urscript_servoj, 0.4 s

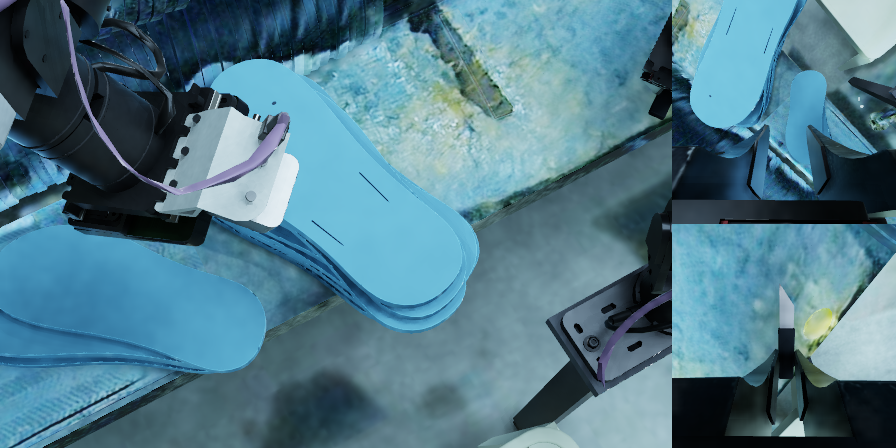R joints -33 71 27 -18 11 21, 186 -453 18, 27 -41 -87, -83 -55 0, 16. L joints -43 96 103 -90 30 92, 193 54 243, -27 -44 -85, -70 70 -14, 41. Camera -80 89 804, 34 -19 -92, -48 -88 1
servoj([-0.5717, 1.2471, 0.4641, -0.3132, 0.2006, 0.3707]) # right
rq_move(207) # right
servoj([-0.7544, 1.6806, 1.8016, -1.5692, 0.5315, 1.6095]) # left
rq_move(136) # left

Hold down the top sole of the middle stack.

servoj([-0.5314, 1.0107, 0.5152, -0.5879, 0.1527, 0.2766]) # right
rq_move(255) # right
servoj([-0.7544, 1.6806, 1.7992, -1.5692, 0.5315, 1.6095]) # left
rq_move(138) # left
